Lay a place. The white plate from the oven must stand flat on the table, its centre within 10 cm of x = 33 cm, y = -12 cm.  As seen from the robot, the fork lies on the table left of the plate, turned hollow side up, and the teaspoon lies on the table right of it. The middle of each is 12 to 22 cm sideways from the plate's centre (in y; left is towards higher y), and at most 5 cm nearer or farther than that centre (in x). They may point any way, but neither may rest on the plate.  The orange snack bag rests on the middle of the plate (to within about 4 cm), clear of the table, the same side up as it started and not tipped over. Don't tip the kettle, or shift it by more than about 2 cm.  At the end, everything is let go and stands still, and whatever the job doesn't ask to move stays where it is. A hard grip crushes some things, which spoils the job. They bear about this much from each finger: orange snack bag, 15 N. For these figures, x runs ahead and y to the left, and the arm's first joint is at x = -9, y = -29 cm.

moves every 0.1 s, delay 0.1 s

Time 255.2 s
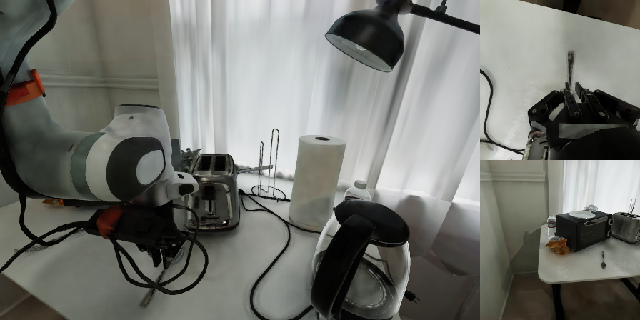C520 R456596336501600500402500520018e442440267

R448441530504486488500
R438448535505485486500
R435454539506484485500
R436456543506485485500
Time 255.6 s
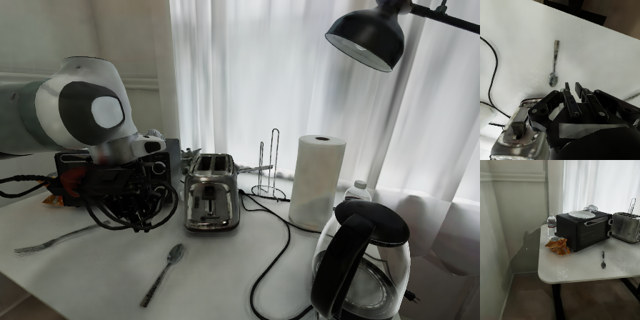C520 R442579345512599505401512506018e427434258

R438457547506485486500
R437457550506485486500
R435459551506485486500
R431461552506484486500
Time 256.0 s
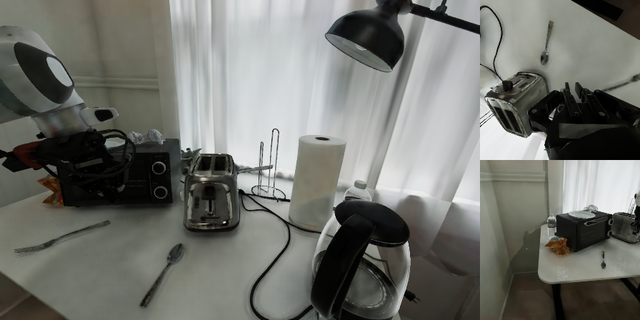C520 R423566356527595515405529491018e419433254

R427465552505484487500
R423470552506481486500
R421475552506478484500
R418480552506477483500
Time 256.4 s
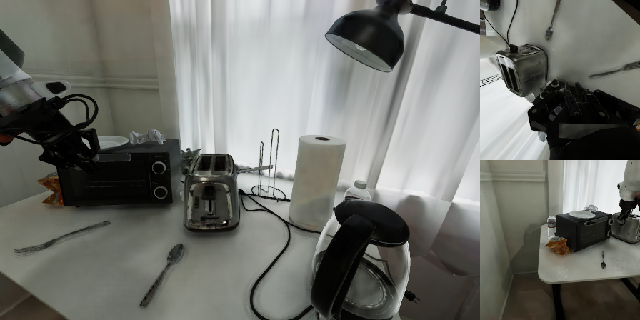C520 R405552368542586528416548476018e417434257

R415484551506476482500
R412488550506476482500
R410491549505475481500
R416496545504478483500
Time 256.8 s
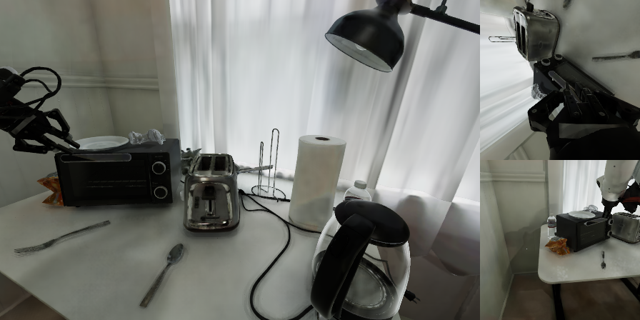C520 R383543380551571548439570463018e416438268

R422499541503480484500
R439504534501484488500
R453507528499487490500
R471511520498492494500
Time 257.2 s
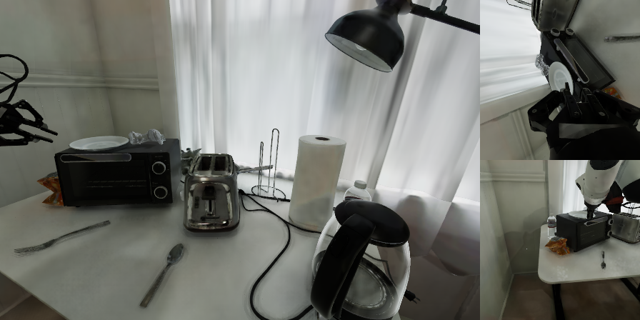C520 R363538390551558564460582459018e412444279

R482512514497495497500
R488513509496497499500
R490512507496498499500
R490512505497498500500
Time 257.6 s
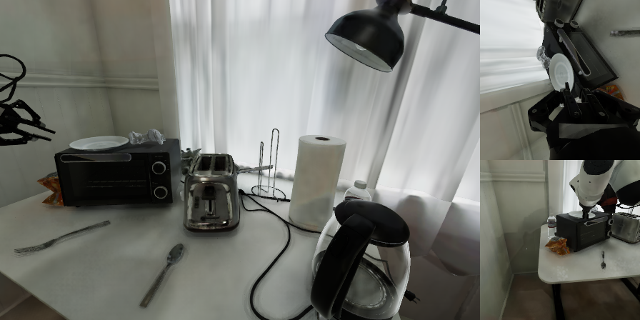C520 R359538393551556566464583457018e410447283

R490512504497499500500
R491512503497499500500
R494509503
R497504502
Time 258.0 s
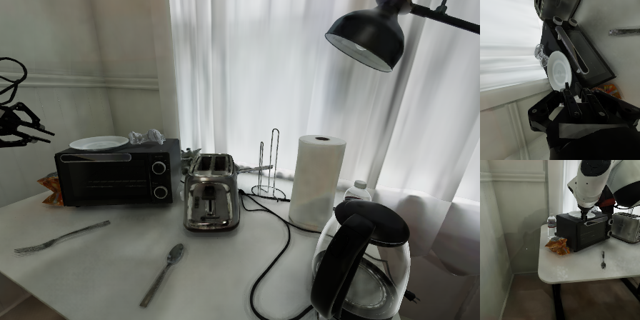C520 R357540393550557565465582455018e409448285

hold
R501498500
R501497499
R501498498
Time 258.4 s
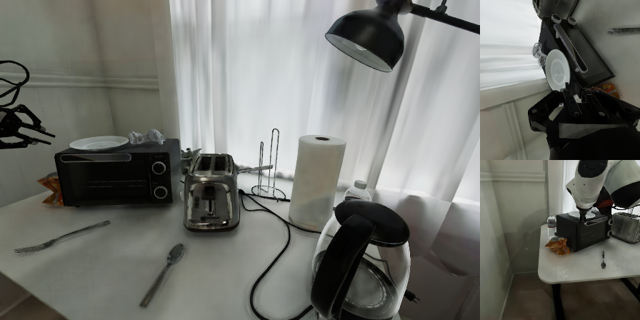C520 R356541394550558565465582454018e409449286

R501498498
R501498498
R501498498
R501498498
R501498498
R501499498
R505504503
R509510508
R513515513
R513519516
R508519513
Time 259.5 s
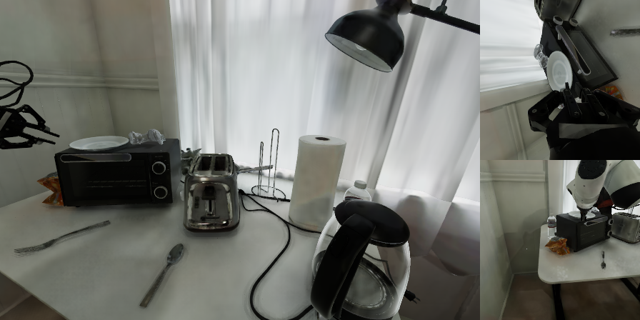C520 R359541396552556565466583455018e409450286

R504520513
R502519513500498503500
R501518513500498503500
R501517513500499504500
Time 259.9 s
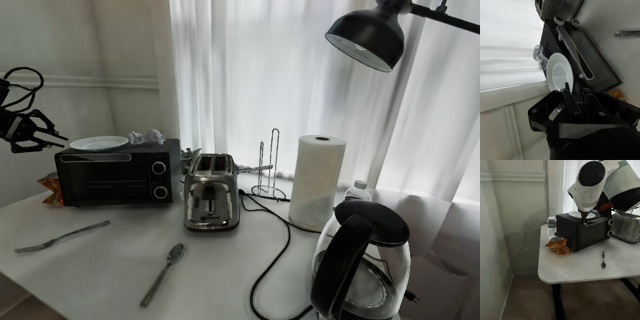C520 R363545398552556565468583455018e409451288

R500516512500499504500
R500515513500499504500
R499514513500499504500
R499514512500499504500
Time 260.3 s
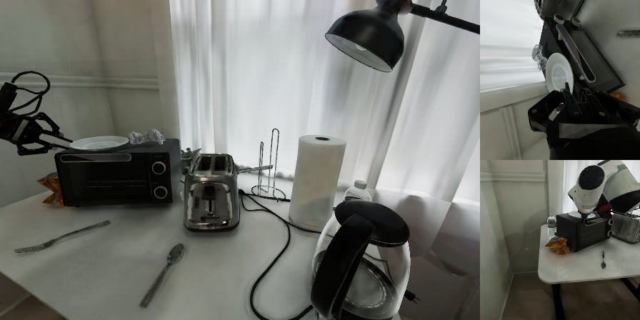C520 R364547400552555565468583455018e410452289

R499514512500499504500
R498513510500499504500
R497512509500499504500
R496510508500500504500
